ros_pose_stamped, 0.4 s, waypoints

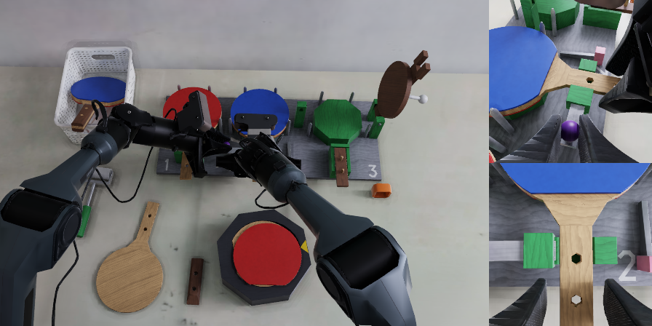R 455 -58 60, 40 0 -92, 0 -100 0, 42. L 487 16 86, 19 -79 -59, -97 -23 -1, 16. Camera -2 -50 946, 46 2 -89, 4 -100 0
right_pose: {position: {x: 0.4555, y: -0.0583, z: 0.0595}, orientation: {x: 0.979, y: -0.002, z: 0.204, w: 0.001}}
right_gripper: {position: 0.0424}
left_pose: {position: {x: 0.4874, y: 0.0156, z: 0.0863}, orientation: {x: 0.698, y: -0.553, z: 0.359, w: 0.280}}
left_gripper: {position: 0.0156}

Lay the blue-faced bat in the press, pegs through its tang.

right_pose: {position: {x: 0.4589, y: -0.0579, z: 0.0606}, orientation: {x: 0.978, y: 0.007, z: 0.210, w: -0.003}}
right_gripper: {position: 0.0437}
left_pose: {position: {x: 0.4874, y: 0.0153, z: 0.0863}, orientation: {x: 0.698, y: -0.558, z: 0.354, w: 0.277}}
left_gripper: {position: 0.0087}
